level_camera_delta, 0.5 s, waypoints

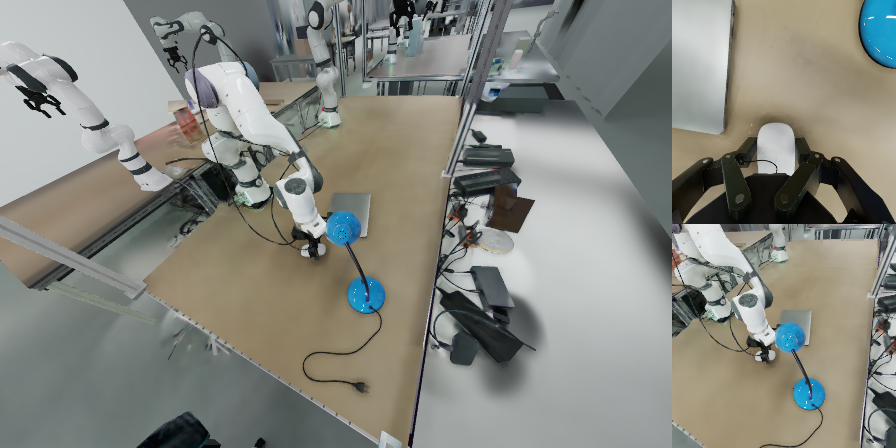R -169 728 493, 0 100 0, 0 0 -100, 58. Camera 745, -9 75 66, 99 12 0

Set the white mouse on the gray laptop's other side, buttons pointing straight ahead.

R529463602500429501483
